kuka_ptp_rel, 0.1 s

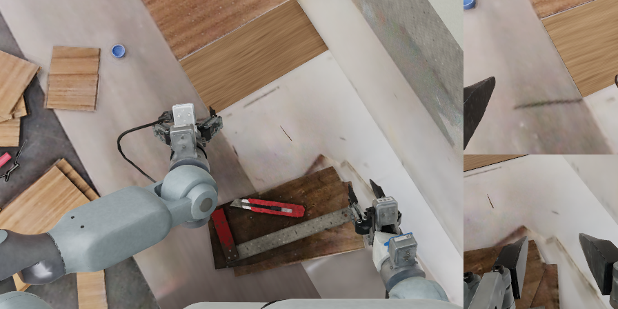R joints -98 58 6 98 22 3 14, 304 -196 110, 79 17 -59, 21 -98 0, 46. L joints 40 -51 46 -92 -76 -5 -56, 463 171 115, 70 8 -71, 14 -99 2, 96. Camera 125 73 1330, 20 0 -98, 1 -100 0

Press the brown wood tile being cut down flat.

L: PTP_REL {A1 -0.80, A2 -6.50, A3 -1.31, A4 6.97, A5 -0.76, A6 -1.91, A7 -1.69}
L: GRIP(95.7)
